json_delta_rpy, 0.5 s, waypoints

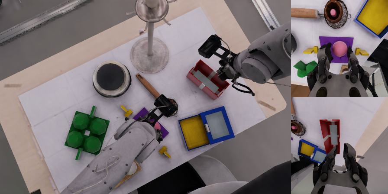R 340 -327 110, 24 9 -97, 34 -94 0, 20. L 277 -36 54, 9 -28 -96, -94 -33 1, 46. Camera 230 20 1024, 16 -8 -98, -46 -89 0

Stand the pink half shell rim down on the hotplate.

{"left": {"position": {"x": 184.5, "y": 40.6, "z": 76.2}, "rotation": {"roll": 0.1, "pitch": -0.2, "yaw": 24.9}, "grip": 0.34}}
